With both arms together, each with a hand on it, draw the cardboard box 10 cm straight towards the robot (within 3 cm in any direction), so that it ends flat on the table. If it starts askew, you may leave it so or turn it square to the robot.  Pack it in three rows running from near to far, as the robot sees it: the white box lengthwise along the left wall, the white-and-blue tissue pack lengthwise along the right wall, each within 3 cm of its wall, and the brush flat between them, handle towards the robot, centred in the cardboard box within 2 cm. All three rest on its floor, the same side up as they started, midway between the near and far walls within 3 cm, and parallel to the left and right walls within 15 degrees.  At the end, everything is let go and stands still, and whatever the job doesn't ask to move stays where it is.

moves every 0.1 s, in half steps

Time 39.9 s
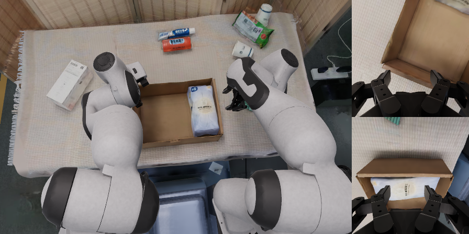C572 R547750351460592495511500401060e558627255 L454756358512599508548501412075e463633254

L431496526499484510514e499504524
L428496528499482510505e495502529
L427496531499480510500
L418496535502478511500
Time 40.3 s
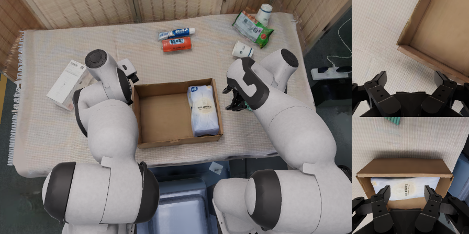C572 R547750351460592495511500401060e558627255 L442756361505600508556504417085e463633258

L436496530502484506500
L432496530502484506500
L427498531501482509500
L417498533501478509500
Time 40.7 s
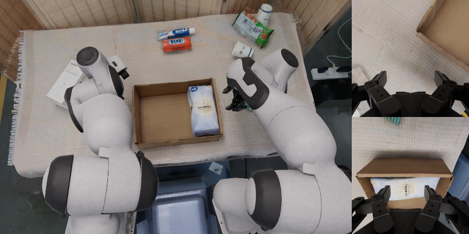C572 R547750351460592495511500401060e558627255 L430757364500600509563507423085e462634262

L432498528502482506500
L426496529503482508500
L423496532502482511500
L412498534502480513500
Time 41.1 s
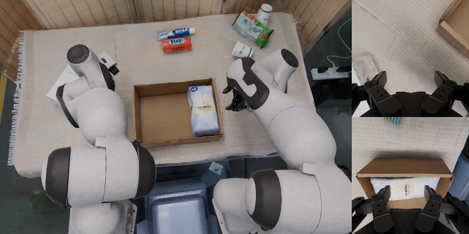C572 R547750351460592495511500401060e558627255 L419757368495599511570511429085e461635267

L428498528500484512500
L422498527500482512500
L417500530503480512500
L407500533504478514500
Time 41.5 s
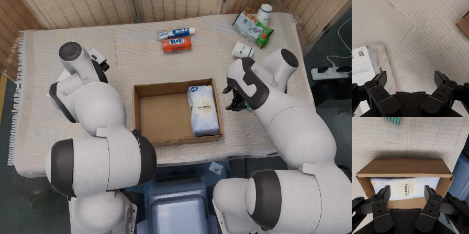C572 R547750351460592495511500401060e558627255 L408757371490599512575515436085e461637273

L422500527502482511500
L420502528502482511500
L418502532503480512500
L412504534503478512500
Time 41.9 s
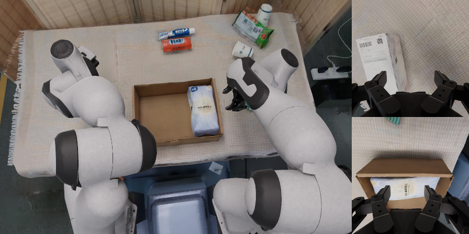C572 R547750351460592495512500401060e558627255 L397757374484598512580520443085e461639279

L426504529504482509500
L432504528504484509500
L441504527504486509500
L448506527504486507500
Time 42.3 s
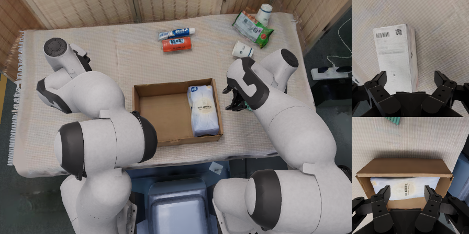C572 R547750351460592495512500401060e558627255 L387757376479597512583525450085e461642284

L453506523504488507500
L459506522503488505500
L465506520503490505500
L470504520502492503500
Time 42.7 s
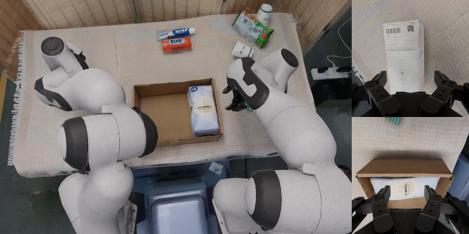C572 R547750351460592495512500401060e558627255 L382757377476596513584527454085e461645288

L472504519502492503500
L473504518502492503500
L473506518502492503500
L479506516501494502500
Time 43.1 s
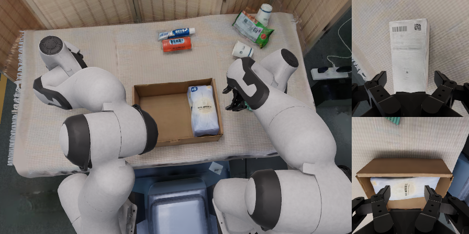C572 R547750351460592495512500401060e558627255 L379757378474596512585529456085e461646289

L483506514
L487504513
L490504511
L493504512
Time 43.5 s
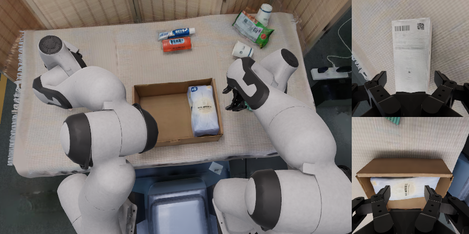C572 R547750351460592495512500401060e558627255 L378757379474596512585529457085e461647290

L493506512
L494506509
L496504505
hold
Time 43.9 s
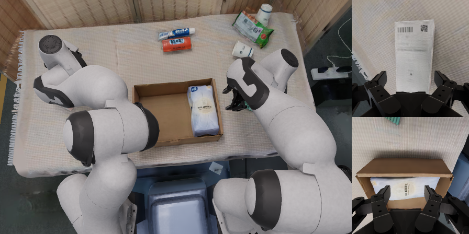C572 R547750351460592495512500401060e558627255 L377758380473595513586530459085e462648292

hold
hold
hold
hold
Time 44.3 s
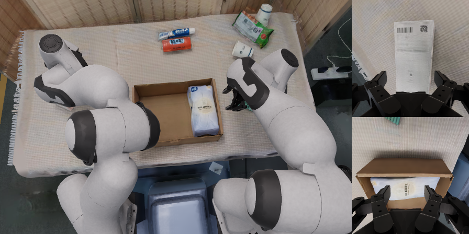C572 R547750351460592495512500401060e558627255 L377758380473596512586529458085e462649292

hold
hold
hold
hold
L501514497
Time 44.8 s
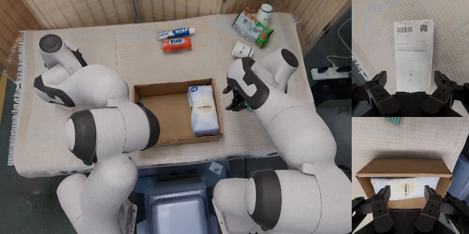C572 R547750351460592495512500401060e558627255 L377758380473596512586529457085e462649293

L501528497
L501552497
L499572498
L496570501
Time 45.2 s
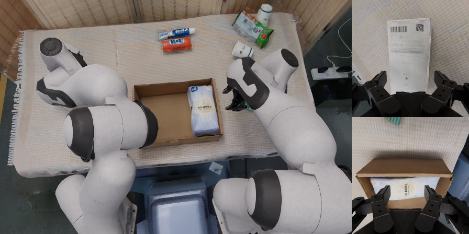C572 R547750351460592495512500401060e558627255 L378764380476596512587526457085e461650295

L493562500502500506500
L480538506502500506500
L473520513
L467508519502500503500
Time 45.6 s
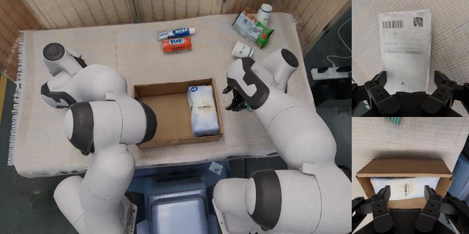C572 R547750351460592495512500401060e558627255 L377770379476596511587526457085e459652298

L465502523
L474504519498500497500
L485508514495502492500
L489510512491502482500
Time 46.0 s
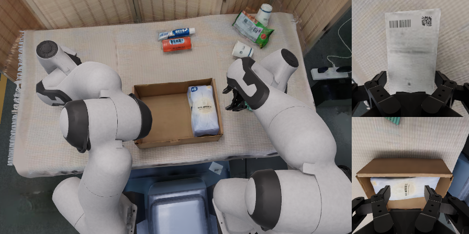C572 R547750351460592495512500401060e558627255 L374770380480597510587522457085e456653300

L489512512487500477500
L489512512485500474500
L487512513485500474500
L487510513487502480500
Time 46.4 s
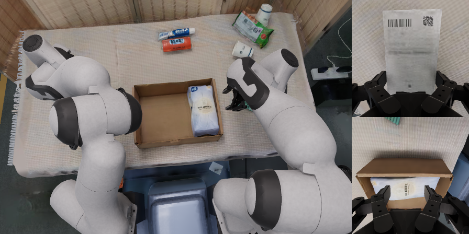C572 R547750351460592495512500401060e558627255 L374772381495600504590506456085e450653303

L486508512490502485500
L489514509493502493500
L493520507e505528523
L494524506e514530522
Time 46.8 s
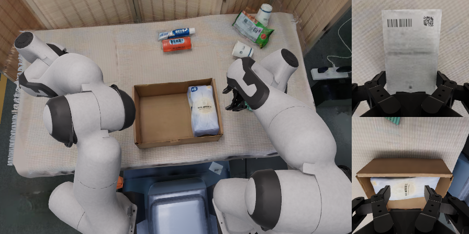C572 R547750351460592495512500401060e558627255 L374772381503600501590498456085e446655305

L494528506497500507500
L493528504498500508500
L495526503498500508500
L494520502498500508500
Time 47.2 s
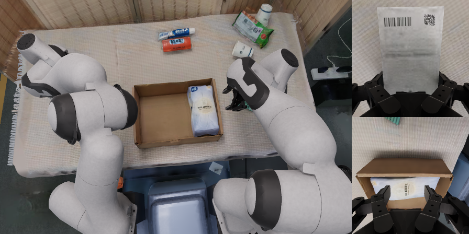C572 R547750351460592495512500401060e558627255 L374775381503600500589497455085e447657307

L493514504498500508500
L494510506500500507500
L494508506500500507500
L494506506500500507500
L494506506500500507500
